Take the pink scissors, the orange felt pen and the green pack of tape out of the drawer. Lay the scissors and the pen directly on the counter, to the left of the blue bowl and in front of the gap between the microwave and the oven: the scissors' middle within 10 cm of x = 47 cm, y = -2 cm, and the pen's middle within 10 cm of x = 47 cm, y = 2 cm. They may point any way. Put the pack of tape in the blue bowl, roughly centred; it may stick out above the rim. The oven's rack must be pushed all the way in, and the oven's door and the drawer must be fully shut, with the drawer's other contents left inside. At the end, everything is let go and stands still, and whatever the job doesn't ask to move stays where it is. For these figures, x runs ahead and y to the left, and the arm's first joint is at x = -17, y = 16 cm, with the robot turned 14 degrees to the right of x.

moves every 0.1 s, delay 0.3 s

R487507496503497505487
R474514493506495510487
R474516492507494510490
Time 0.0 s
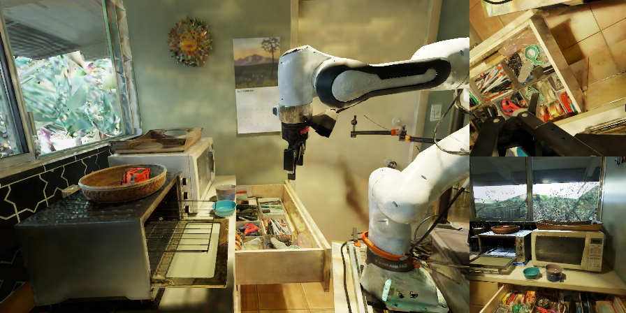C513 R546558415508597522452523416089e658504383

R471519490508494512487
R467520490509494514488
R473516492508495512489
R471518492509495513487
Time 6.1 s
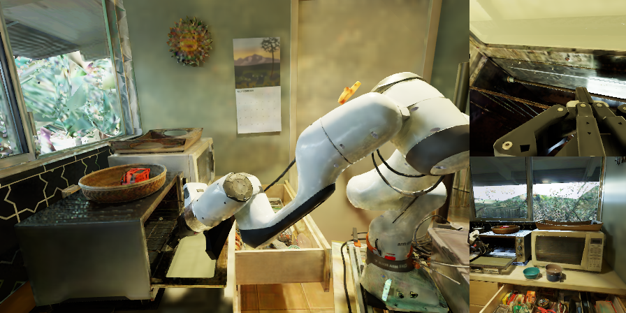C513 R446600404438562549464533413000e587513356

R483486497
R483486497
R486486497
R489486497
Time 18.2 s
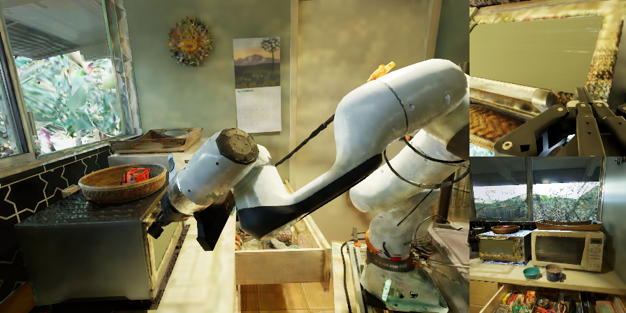C513 R451573375439563548464533412000e604507356

R549507519
R540506517
R538507521500500500514
R536508527498501499507
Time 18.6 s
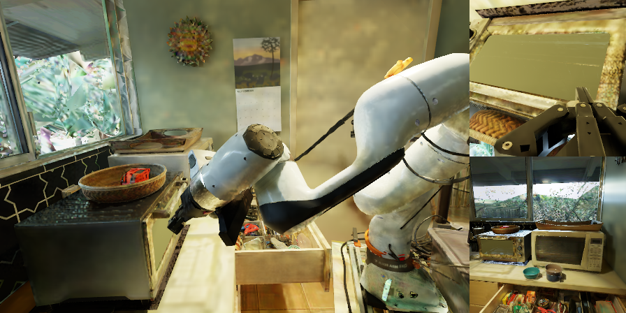C513 R460573377440564548465532412000e613505357

R539509533496502499500
R531507526496501499495
R529512527494502498507
R526516529492503497506
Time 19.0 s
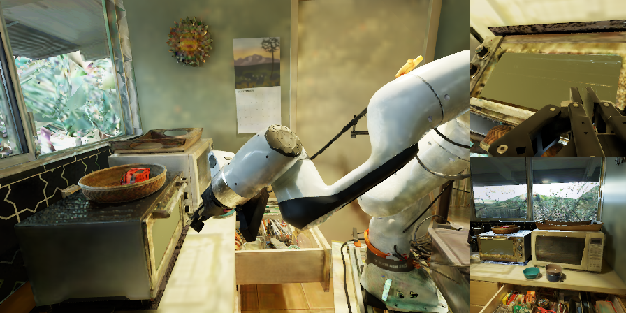C513 R471576385442567547464531412007e621503360

R527520534490504496506
R521517526491503497500
R519519527490502496507
R518520528489503496507
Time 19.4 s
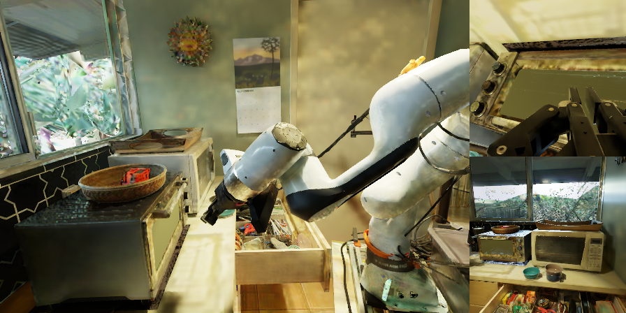C513 R478579393446570547462529412014e625501364

R519522533488503496505
R515519526490502497500
R515520526490502497506
R516521527490503497506
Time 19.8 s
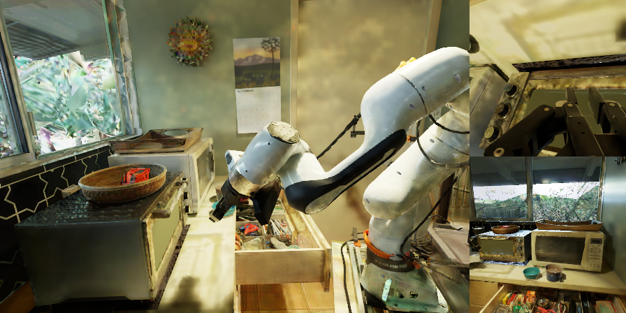C513 R483584403451576544459524412021e625498369

R518523532489504496506
R515518524491503498500
R514519525490503498506
R515520526490503497506
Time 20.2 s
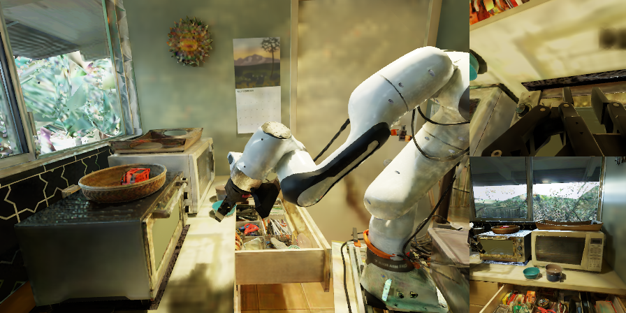C513 R487590415458582538456518412027e622495376

R517522531489503497507
R514518524491502498500
R513519525491503498507
R514520526490503497507
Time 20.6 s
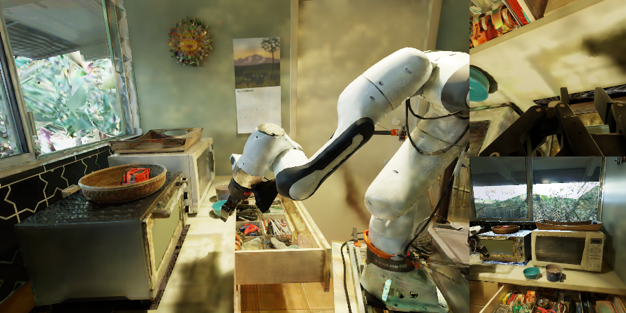C513 R490595423462586534453514413033e619493381

R515522530489504497506
R513518523491503498500
R513520524491503497506
R513520525491504497507
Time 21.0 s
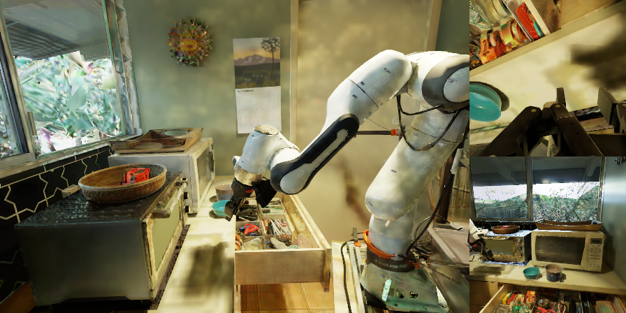C513 R494601435468591528450509414040e615491388

R514521529490505496506
R510516523491504497500
R510517525491504497506
R510517527490504496506
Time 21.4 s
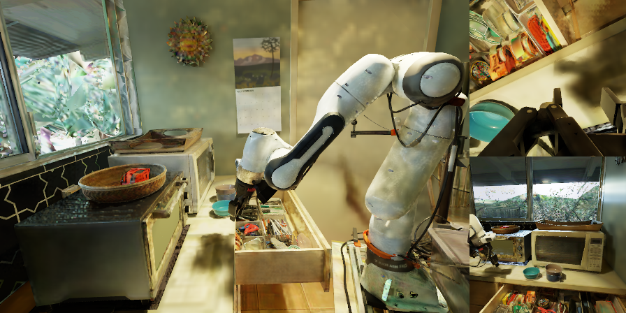C513 R498606443472593523447505415046e612490394

R513519532489505495505
R509515526491504496500
R509516528491504496500
R510518529491504496500
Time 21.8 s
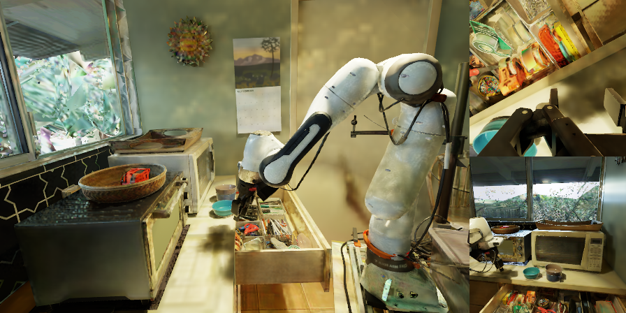C513 R503612453478596515443500418053e608490401

R512520534490505495500
R509516527491504496500
R508516529491504496507
R508517529490505496507
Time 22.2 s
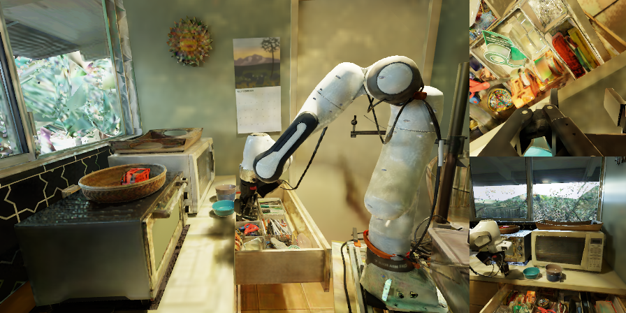C513 R506618463483598509440497420053e603490409

R511519534490505496505
R508515527491504497500
R508517529491504497506
R508518529490505496506
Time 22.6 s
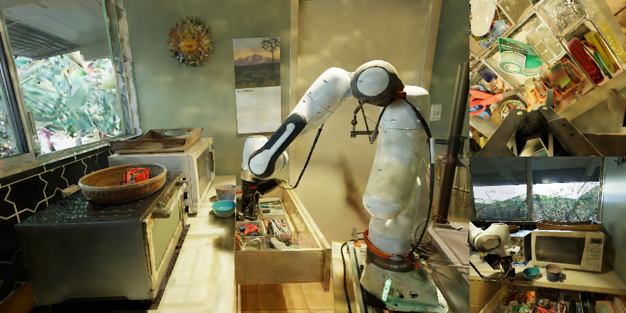C513 R509622472487599503437494423060e599492416

R509519533490506495507
R507515527491505497500
R506519527491505496507
R507523527490505496507
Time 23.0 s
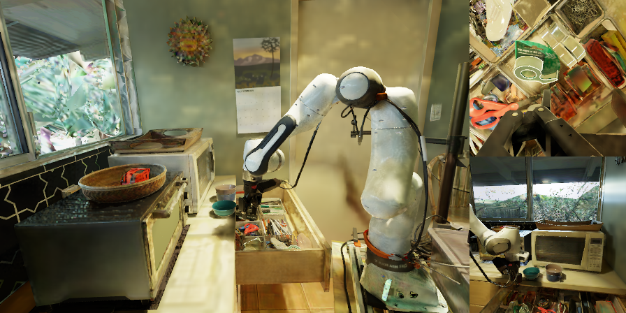C513 R514628483492600494433491427066e594495425

R508526529488506495506
R505521523491505496500
R503527519493504497500
R500529513495503498500
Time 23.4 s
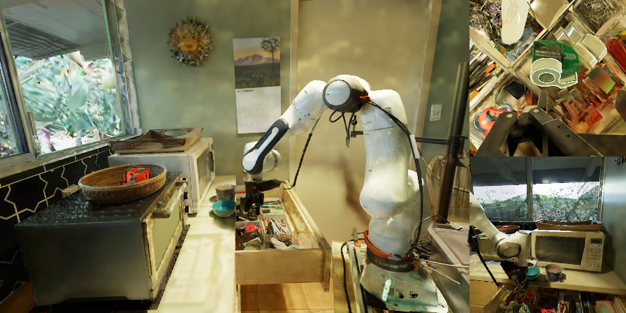C513 R518635491497599486429488431073e590499435

R500530509495502499500
R500522506497501499500
R499519503
R499515501
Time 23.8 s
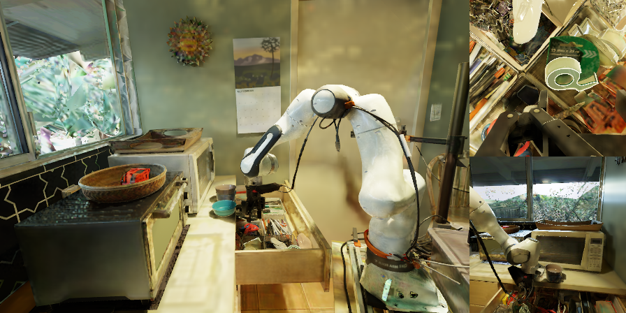C513 R519642497499598481426486434073e586504442

R498513500
R498512500
R498510500
R498509500
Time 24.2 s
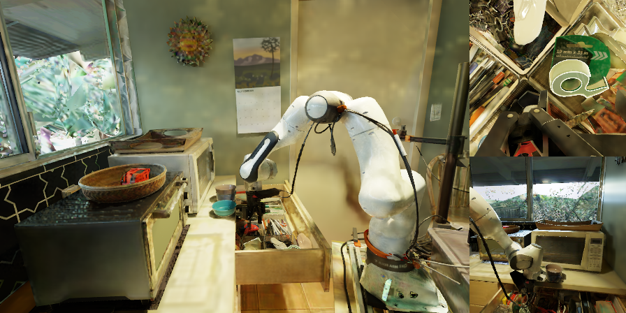C513 R520649497500598478426485434073e584508447

R498508500
R498508499
R498507499
R498504500
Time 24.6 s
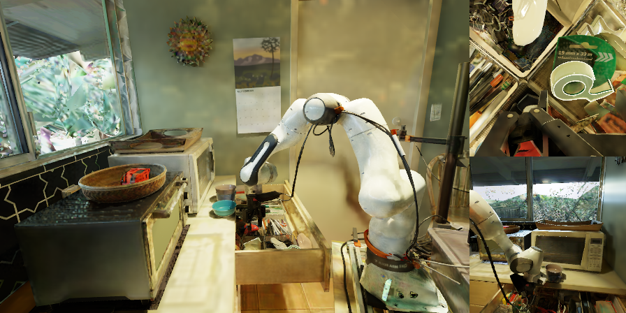C513 R520653497500597478426485435073e582510449

R497502500
R497499500
R497498500
R497498500
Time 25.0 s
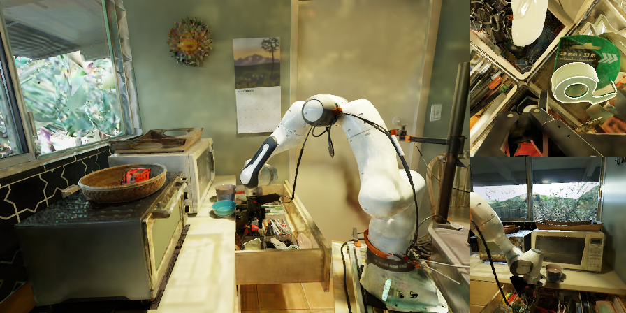C513 R520656497500597478426485435073e582511449

R497498500
R498498499
R499498499
R500498499
R501498499
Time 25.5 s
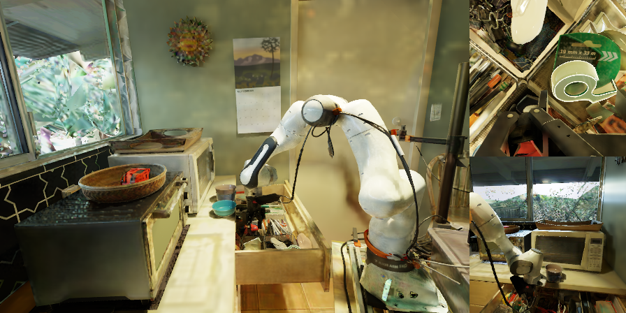C513 R519656497500598478426485434073e582511449

R502498499
R502498499
R502498499
R502498499
